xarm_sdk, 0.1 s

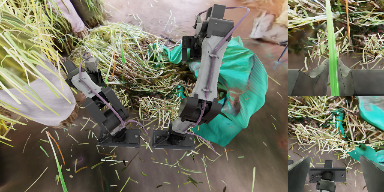R 279 -195 434, 47 0 -88, 0 -100 0, 87. L 253 255 254, 65 -29 -70, -13 -95 27, 14. Camera -193 10 959, 48 2 -88, 4 -100 0
right.set_servo_cartesian([279.1, -195.0, 433.8, -180.0, -28.2, 0.1])
right.set_gripper_position(850)
left.set_servo_cartesian([253.5, 255.3, 254.3, 159.1, -41.5, 6.4])
left.set_gripper_position(135)

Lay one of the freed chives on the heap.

right.set_servo_cartesian([279.1, -195.0, 433.8, -179.9, -28.1, 0.1])
left.set_servo_cartesian([288.9, 253.2, 252.0, 158.6, -39.7, 7.2])
left.set_gripper_position(115)
